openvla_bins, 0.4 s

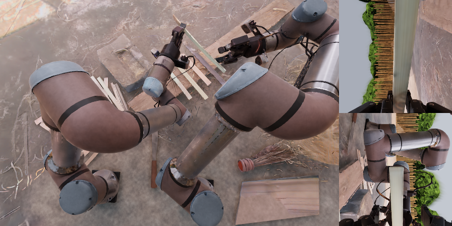R 194 -229 634, -97 25 2, -8 -24 -97, 68. L 56 -359 675, 39 -89 24, 1 26 96, 22. Camera 837, -4 -25 -97

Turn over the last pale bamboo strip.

209 123 122 145 179 135 252 163 116 172 76 66 147 0
